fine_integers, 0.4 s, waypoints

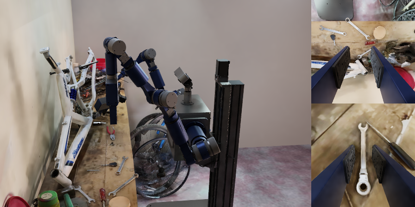R 542 -468 19, 37 -52 -77, -82 -58 0, 27. L 439 391 329, 0 0 -100, 0 100 0, 33. Base. Head 0 42. Camera 402 1659 855, -10 -93 -34, -99 11 0
54217,-46756,1856,23874,-12386,8690,2698,43861,39132,32874,62,31383,65,3281,0,0,0,-2,7304

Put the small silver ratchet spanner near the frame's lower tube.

54456,-46928,1713,23794,-12511,8714,0,43851,39139,32871,48,31378,75,3130,0,10,0,0,7297
